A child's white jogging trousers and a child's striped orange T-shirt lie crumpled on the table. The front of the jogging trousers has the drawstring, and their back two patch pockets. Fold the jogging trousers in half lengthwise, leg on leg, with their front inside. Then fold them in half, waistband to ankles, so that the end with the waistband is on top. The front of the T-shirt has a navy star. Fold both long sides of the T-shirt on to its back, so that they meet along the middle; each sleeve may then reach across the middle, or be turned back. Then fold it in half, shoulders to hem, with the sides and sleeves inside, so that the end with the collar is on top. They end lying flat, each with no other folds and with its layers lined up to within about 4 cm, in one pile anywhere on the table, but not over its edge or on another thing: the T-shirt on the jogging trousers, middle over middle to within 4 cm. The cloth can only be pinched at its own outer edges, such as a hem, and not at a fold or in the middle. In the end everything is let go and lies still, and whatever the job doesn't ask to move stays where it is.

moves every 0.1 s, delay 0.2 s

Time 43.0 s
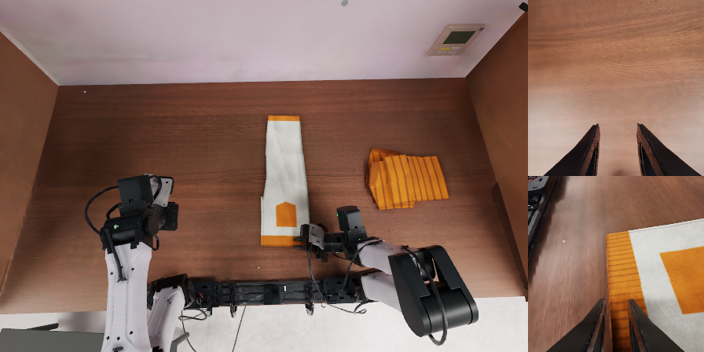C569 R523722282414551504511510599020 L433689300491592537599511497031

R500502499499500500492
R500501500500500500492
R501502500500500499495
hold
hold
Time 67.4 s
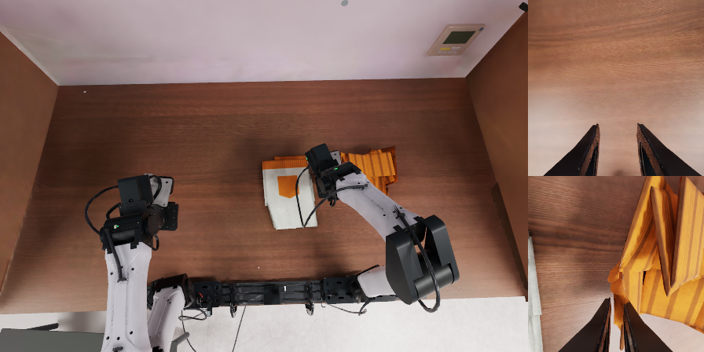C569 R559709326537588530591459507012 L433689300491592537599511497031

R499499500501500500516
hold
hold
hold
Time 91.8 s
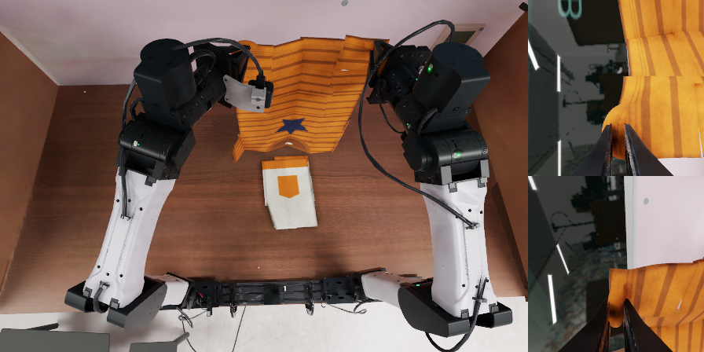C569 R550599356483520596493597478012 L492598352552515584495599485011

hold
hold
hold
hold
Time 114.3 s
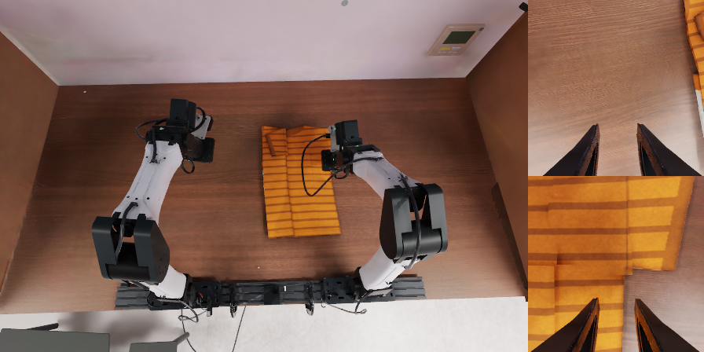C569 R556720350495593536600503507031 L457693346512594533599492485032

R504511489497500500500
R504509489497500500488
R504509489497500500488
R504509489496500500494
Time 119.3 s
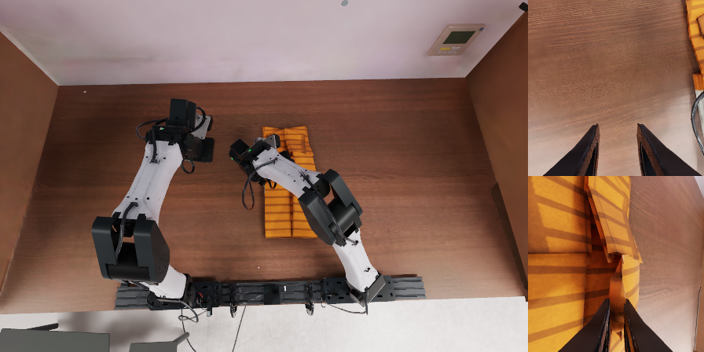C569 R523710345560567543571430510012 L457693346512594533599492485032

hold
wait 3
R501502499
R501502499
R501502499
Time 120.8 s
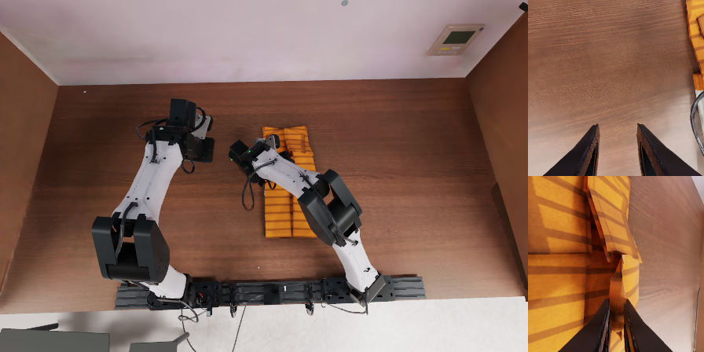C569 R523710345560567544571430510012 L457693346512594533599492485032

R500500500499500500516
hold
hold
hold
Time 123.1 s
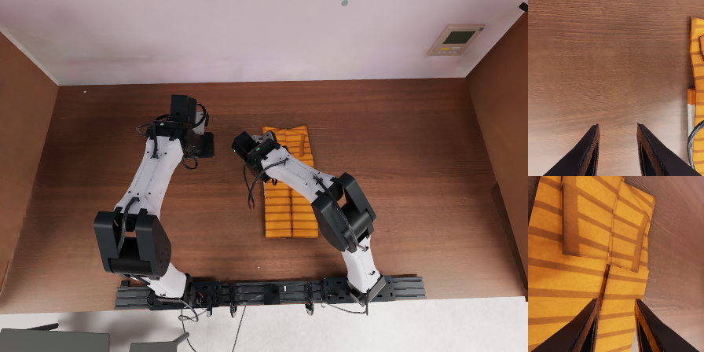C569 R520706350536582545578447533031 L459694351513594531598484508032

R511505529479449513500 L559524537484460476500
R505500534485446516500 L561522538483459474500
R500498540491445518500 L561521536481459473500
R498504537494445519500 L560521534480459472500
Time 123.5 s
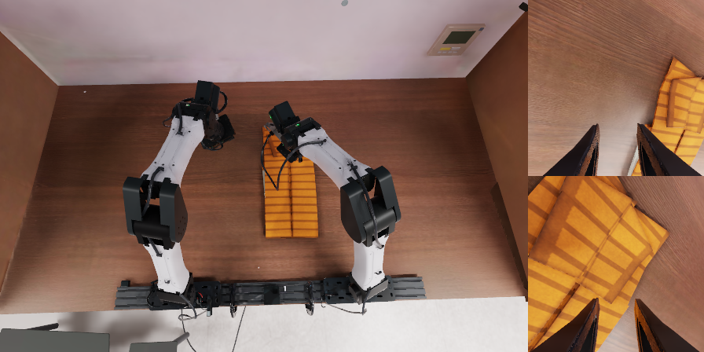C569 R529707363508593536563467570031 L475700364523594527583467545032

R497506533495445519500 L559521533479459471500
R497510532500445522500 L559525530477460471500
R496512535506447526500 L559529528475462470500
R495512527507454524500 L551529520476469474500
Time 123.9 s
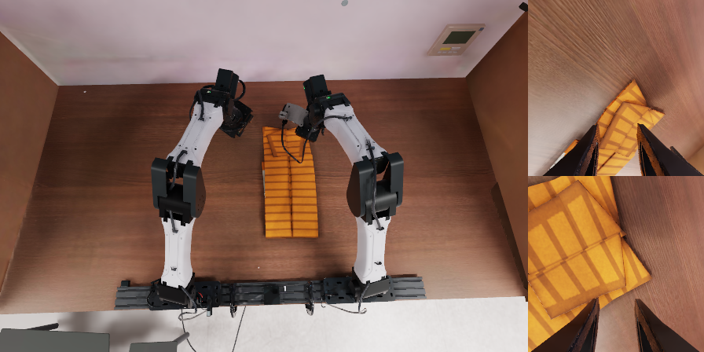C569 R533710377478594524527482595031 L490704378537589526546458578032

R492510519508462522500 L543527512478475478500
R488501510508474516500 L529519503484485485500
R487493505507484512500 L521512498490492490500
R488490500504491508500 L515509494493497494500
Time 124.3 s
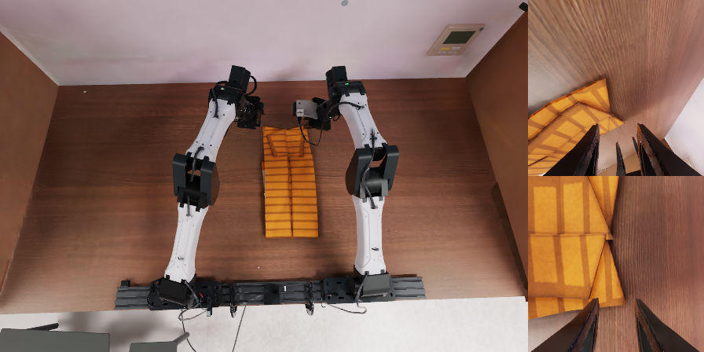C569 R535717386453587514495481598031 L500711386549584524512466593032

R491491499502495506500 L514509494495500496500
R493497498500497505500 L513509494497502498500
R494499497499498504500 L512509495497502498500
R495500498499498503500 L511510495498502499500
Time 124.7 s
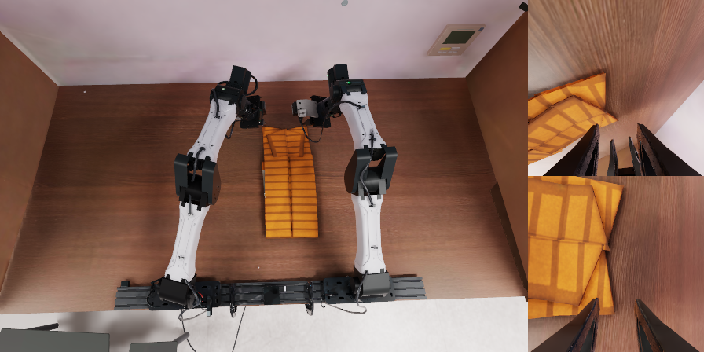C569 R533714386449585514489477597031 L501711386551583524507469595032

R497500499 L507509496
L503506498
L500506499
L499505500
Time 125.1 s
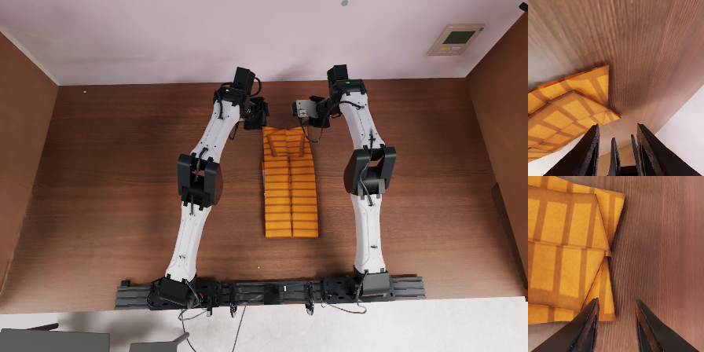C569 R532714386446583513488477597031 L505712385553582522508470595032

L499502500
hold
hold
hold
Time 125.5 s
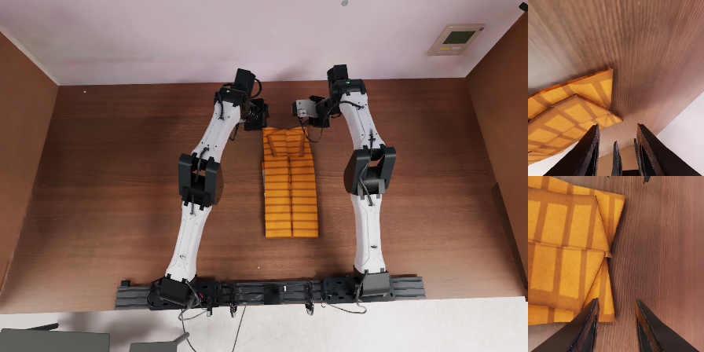C569 R532714386446583513488477597031 L504713385552583521508471595032

R502507502 L498505504
R504513504 L498511507500500499500
R504521503499499500500 L498519507499500499500
R504525502 L499524504498501500500
R504520501499499500500 L499517503
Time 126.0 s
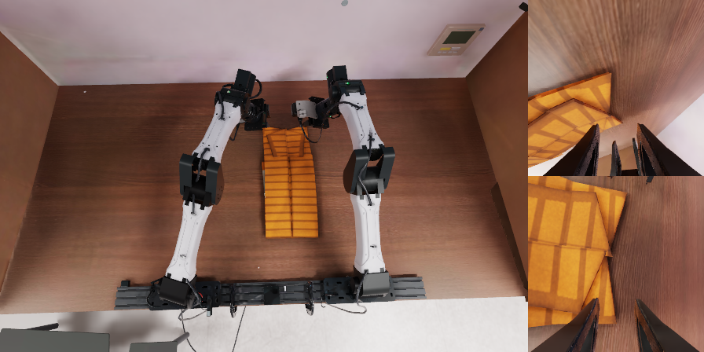C569 R532717386446583511487478597031 L505717385553583520508472596032

R504514501499499500500 L498509503
R504509500 L498500503
R504504501 L498500503
R505504500499500499488 L497501502501500500488
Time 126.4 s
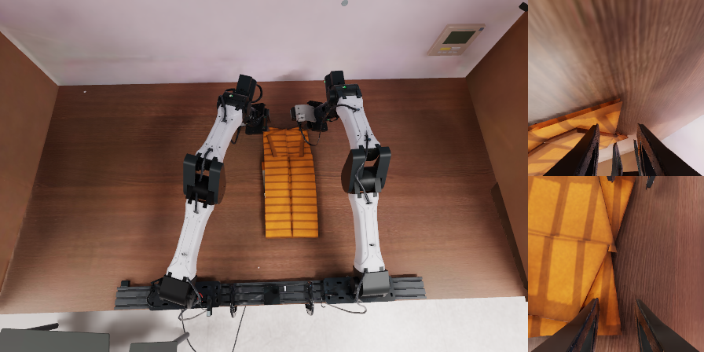C569 R532722386445583510486479597031 L505722386553583519508473596032

R505504500499500499488 L497501502501500500488
R505504501500501499494 L497501500500500500494
R505503502 L497499500
R505504499 L497499500
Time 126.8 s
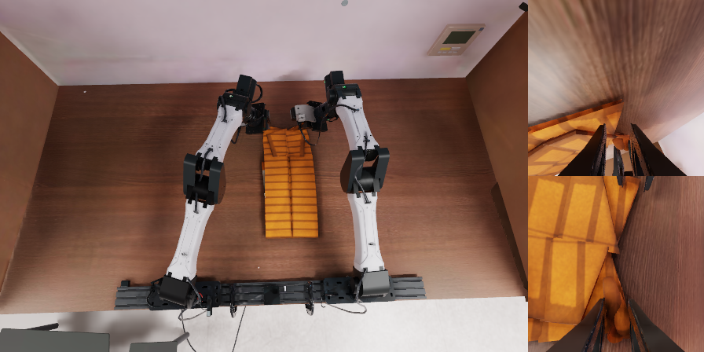C569 R532722386445583509485480597020 L505722386553583519508472596020

R505503499 L497499500
R505503499499501498492 L497499500500500500492
R505503499499501497492 L497499500500500500492
R505503500500501497494 L498499500
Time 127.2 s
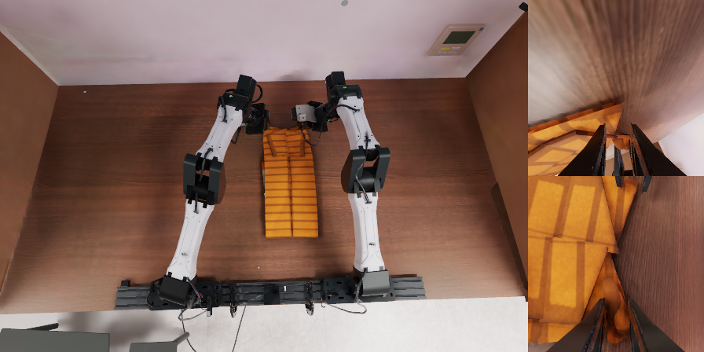C569 R532722386443582509486480597018 L505722386553583519508473596017

R505503500500501496500 L498498501
R504503500500501497500 L498498501
R504503500 L498498501
R503502500500500497486 L498498501500500501487
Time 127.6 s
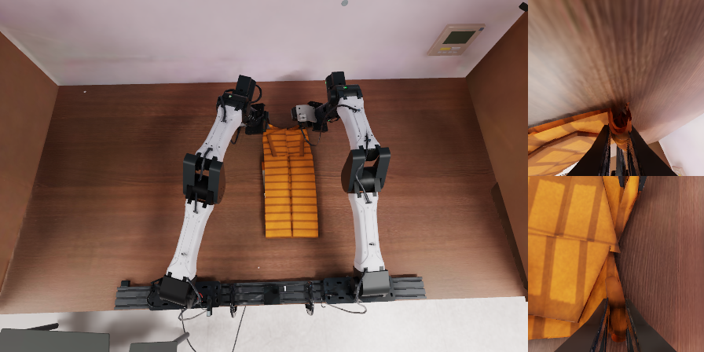C569 R532722386443582509486480597014 L505722386554582519508473596014

R503502500500500497486 L498498501500500501487
R503502500500500497487 L499497502501500501489
R503502501500500497487 L500499504502500500489
R503502501500500498487 L500500503501500500489
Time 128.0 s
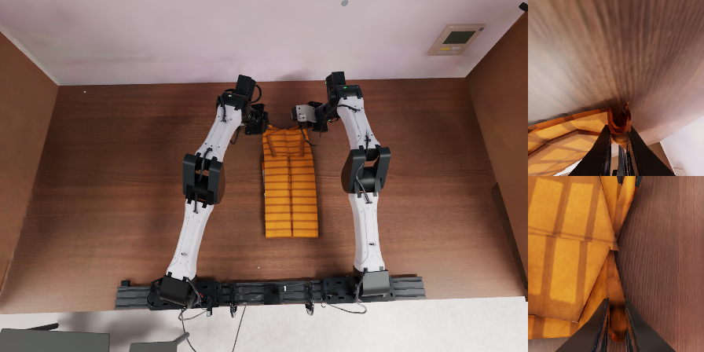C569 R532722386443582509486480597014 L505722385553583518509474596012

R502502501 L500500503
R500503499 L500500502
R499503499 L499506499
R499503499 L499508498
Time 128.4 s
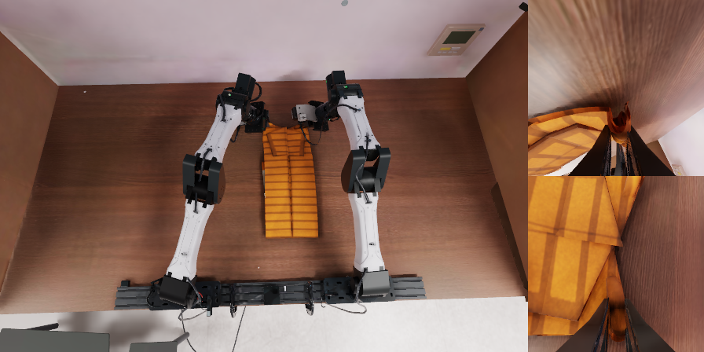C569 R533722387446584510486479597013 L505720387553582520509471595012

R499502499 L499507498
R499502499 L500504498
R499502498
R499502498 L501498500
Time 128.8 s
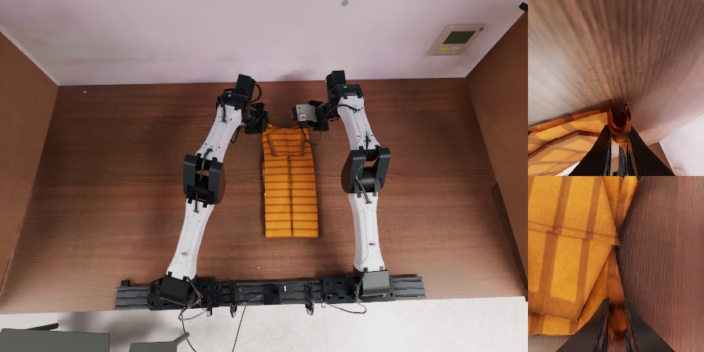C569 R533722387446583510486479597013 L505722386553583518509473596012

R499502498 L500498500
R500502498 L501498500
R500502498 L501498500
R499502498 L501498500
R499502498 L501498500
R500502498 L500498500
R499502498 L501498500
R499502499 L500498500
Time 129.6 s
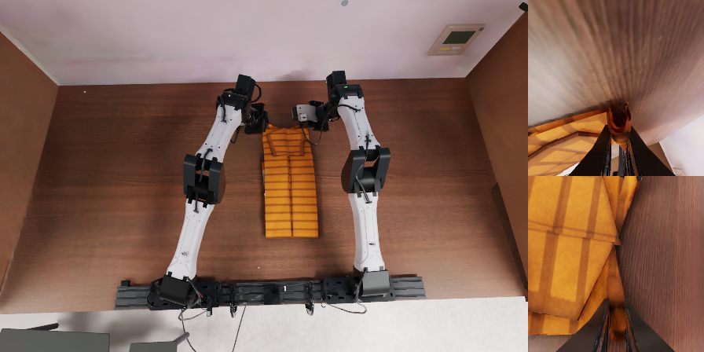C569 R533722387445583510486479597013 L505722386553583518509473596012

R499501499 L500498500
hold
hold
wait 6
R501494504503501499490 L500492504503499500490
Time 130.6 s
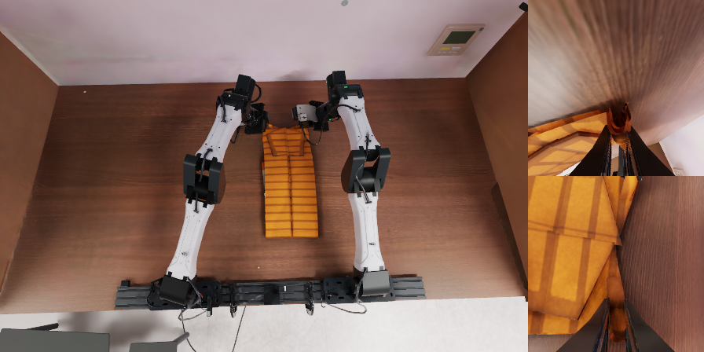C569 R533722387445583510486479597013 L505722386553583518509473596012

R501487508507501499490 L500484508506499501490
R501473513512502498490 L500470514512498501490
R502459520517503497490 L500457522517497502490
R502444522522504497490 L500443521521497503490
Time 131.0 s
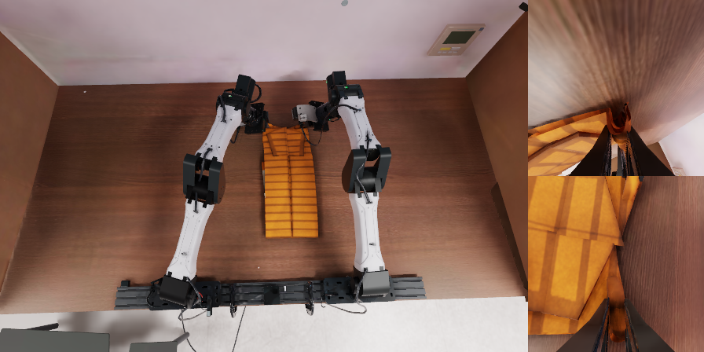C569 R533722387445583512486477596013 L505722388553582521508470595012

R502429521525504496490 L501436518522497503490
R502413507523504495490 L501432504519497505490
R500401497522504496490 L502429494516498507490
R499401484520504496490 L503429481515498508490
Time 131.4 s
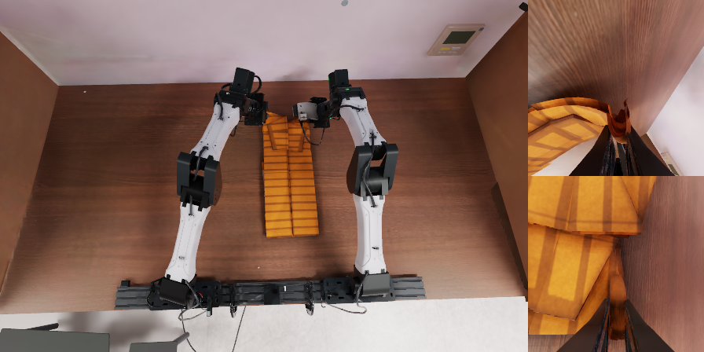C569 R535716392449582527488462592013 L504707393551577538506453588012

R499405475520504497490 L504431473514499508490
R499414465518504497490 L503439463512498507490
R498421458517504498490 L503446459511497506490
R498430452517504499490 L502456452509495506490
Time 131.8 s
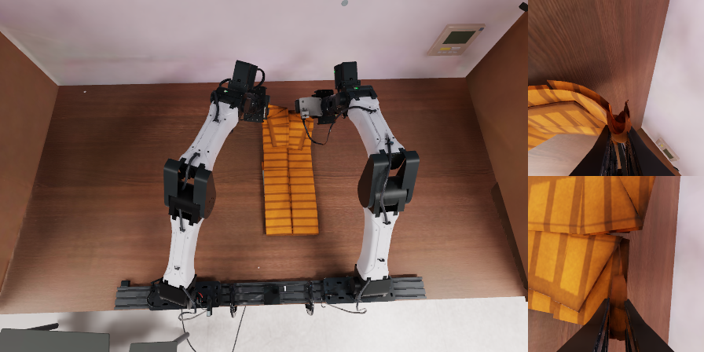C569 R535695383455580539488451586013 L504688384546576547509444582012

R499436448517505499490 L502461449508494505490
R499444444516504500490 L502469446507494503490
R499449443516504501490 L502474445507494501490
R499458441516503503490 L501483443507494500490
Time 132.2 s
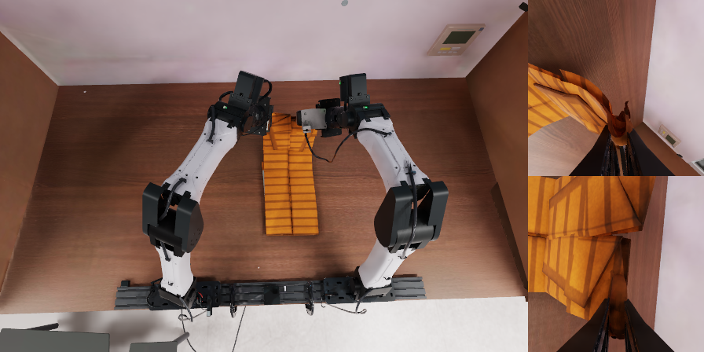C569 R536683366459577549489443581013 L505676366541574553511438578012

R499466440515503503490 L502489442507494500490
R499477440514502503490 L501499442506495500490
R499484441513502503490 L501506443506495500490
R499495443512502504490 L500516446506496500490
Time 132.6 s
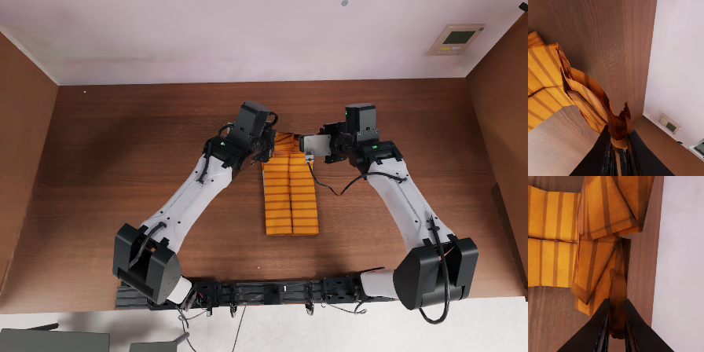C569 R536679346460572556491435576013 L506673345540571559509433574012

R499502446512502504490 L500523449507496500490
R499512451510502504490 L499531453508497500490
R499518455509502504490 L499537456508498501490
R499522460508502504490 L498540460508499502490
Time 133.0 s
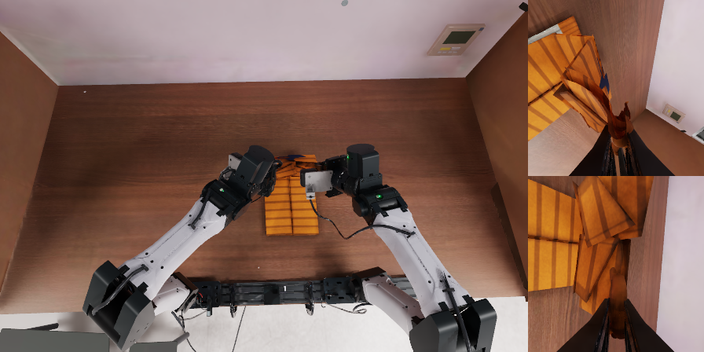C569 R537686326460568561491431572013 L507680326541565564509427568012

R499523464507502504490 L498540464508499502490
R499522470507502504490 L497538469508499502490
R499521475506502504490 L497537473507499502490
R499520476504502504490 L496535474507500503490
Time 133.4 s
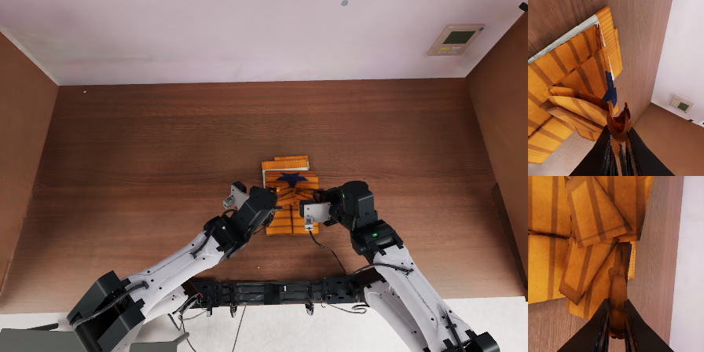C569 R537699312460568562491430571012 L508695313543559568511422561012

R499518475503502504490 L497534472506501504490
R498512478502502504490 L496530474504501506490
R498510480501502503490 L496525478503501506490
R498503489501502504490 L497515488502500504490
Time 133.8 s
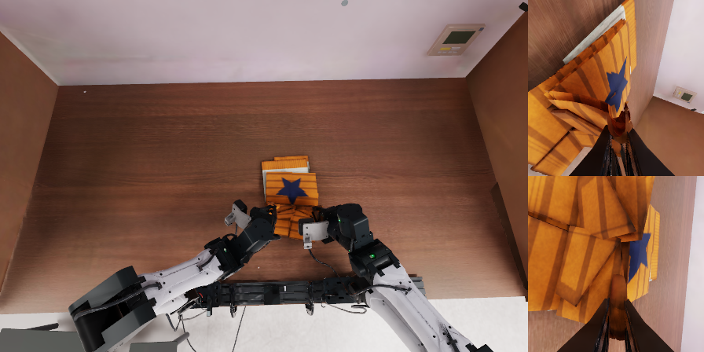C569 R537708303460567562492430571012 L508704303545555571514417555012

R499496497503502504490 L497510494501499503490
R499495501504501504490 L497508497500499503490
R499494501504501503490 L499507497
R499494501504501503490 L499506497
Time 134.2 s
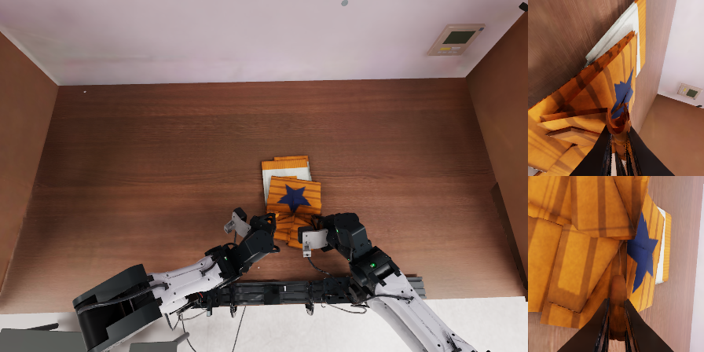C569 R537710300460569561493432573012 L507706301545554571516417553012

R499494501504501503490 L499507497
R498495501503500502490 L499506498
R498496501 L499504499
R498497501 L499502500
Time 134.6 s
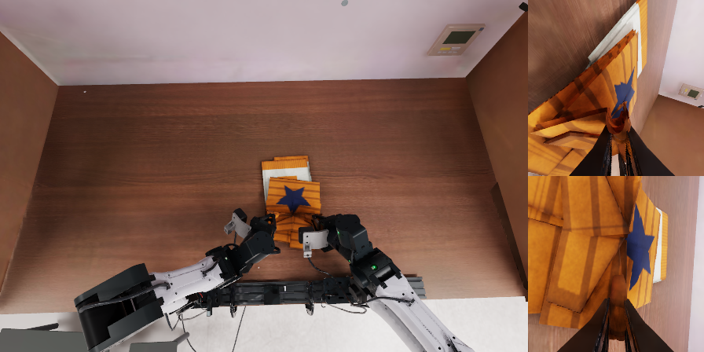C569 R537709300459567562494430571012 L507708300544554571517417553012

R498497501
R498498501
R499498501
hold
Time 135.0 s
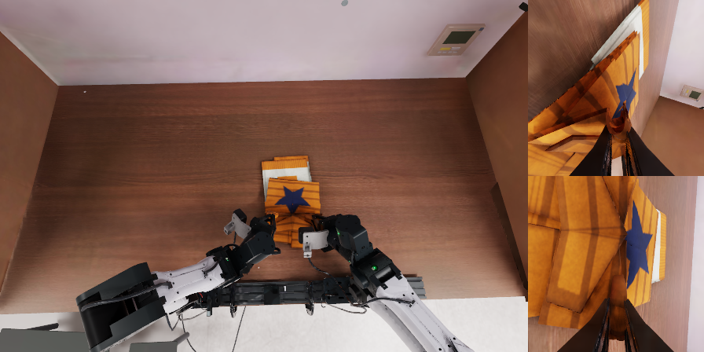C569 R537709300459566563494429571012 L507708300543555572517417553011

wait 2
R499493503502499501490 L501494502
R499486505503497501490 L501488504499500499490
R499474510506495501490 L502475509499500497490
R498462515509492501490 L505461514499501494490
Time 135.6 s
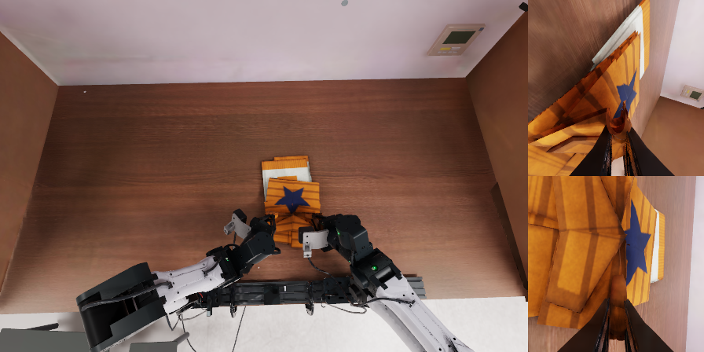C569 R537709300459566563495429570012 L506709300542556571519418554011

R496453521512491501490 L507452522500501492490
R496452524512490501490 L509449525501502492490
R495452532513491500490 L509448533505503494490
R494450539516491500490 L509445540509503495490
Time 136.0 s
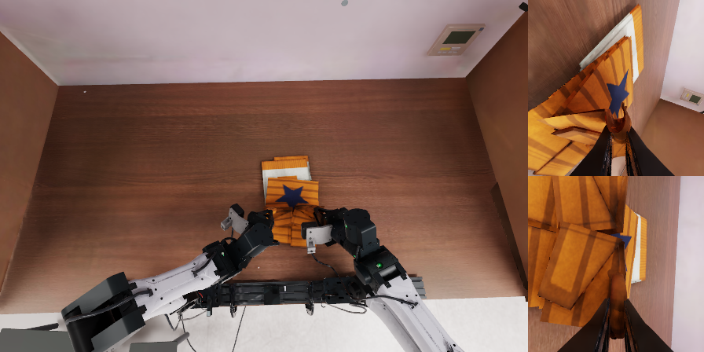C569 R538699305456561566492424564012 L505700304542558570516420557011

R494452545517492500490 L507447547511503496490
R495456547516493499490 L506452550511504498490
R495464550511494499490 L504461553508504499490
R495468553507494499490 L505463556506505499490
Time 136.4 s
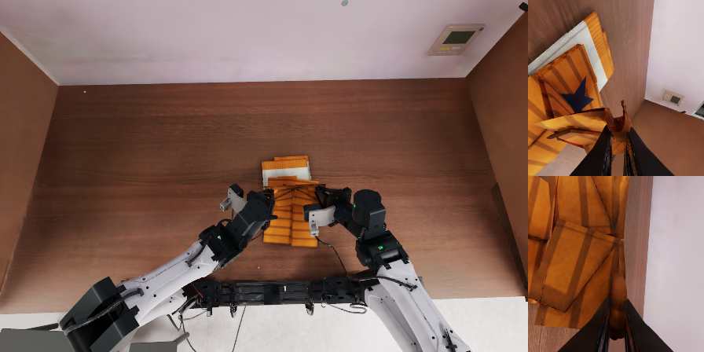C569 R537687319452550573490415551012 L505688318542552575513415552011

R495474556502495500490 L506468558502505498490
R495478558500496501490 L506473558500505498490
R496482559499496501490 L505479558498504497490
R497484560498497501490 L505482558498504497490
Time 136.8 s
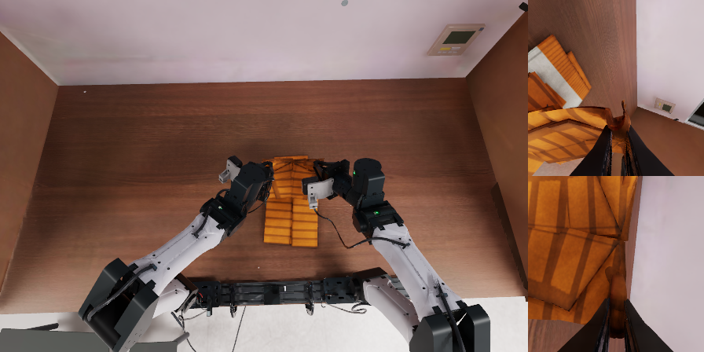C569 R535683337451551571487415552012 L505683337541552575513415552011

R497489560498497501490 L504485559498504497490
R497494559498497502490 L503488559498505496490
R498500558497497502490 L503492559498505496490
R499504557497497502490 L502496558498505496490
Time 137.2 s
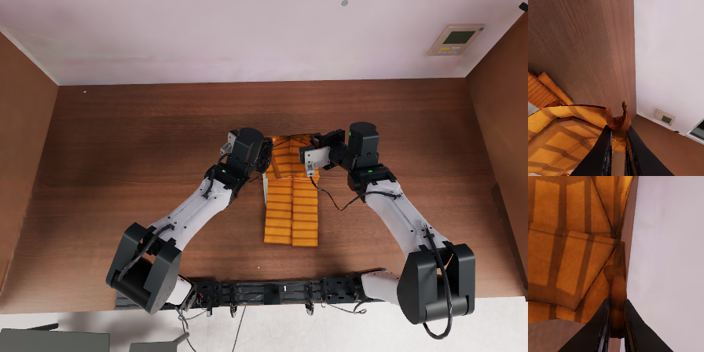C569 R534682357450554568487418555012 L505683356541557571513419557011

R498505557498497502490 L502498558499505496490
R499505558498497502490 L501498558499504496490
R499503548498497502490 L501495549500504496490
R500501540499497502490 L502492540501504496490
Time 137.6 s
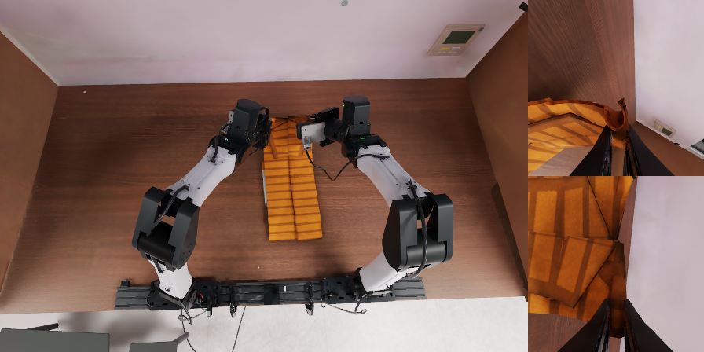C569 R533687375450558564487421560012 L504689375543561567512423562011

R500496524501497502490 L502487525502504497490
R500493514502497502490 L502484515503503497490
R500493506502497502490 L502483508504503497490
R499493506501497502490 L501483507504503497490
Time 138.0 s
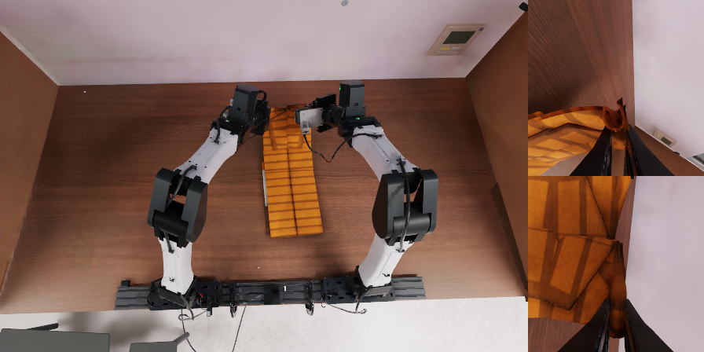C569 R533689384449559563487423562012 L504691383544562565512424564011

R499494505501498502490 L501484507503503497490
R499493505501498502490 L501484507503502497490
R499495503501498502490 L501486506503502498490
R499497502 L502492503
